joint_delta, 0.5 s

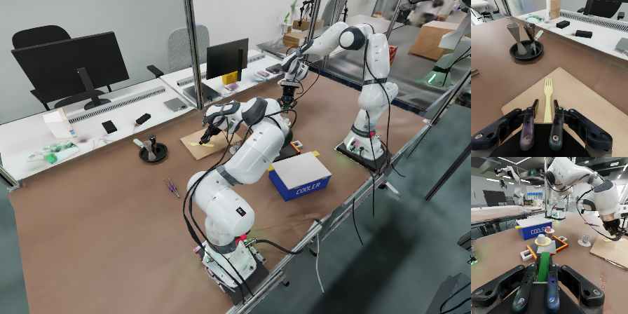R joints -5 27 6 -117 46 92 -151, 411 -306 149, -55 74 -37, 80 60 1, 20. L joints -84 60 53 -104 -11 147 -85, 606 218 52, 47 45 -76, 69 -72 -1, 36. Camera -352 753 964, 55 -46 -70, -64 -77 0

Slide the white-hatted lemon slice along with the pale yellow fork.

R500500500500500500500480 L513518483510491515495501
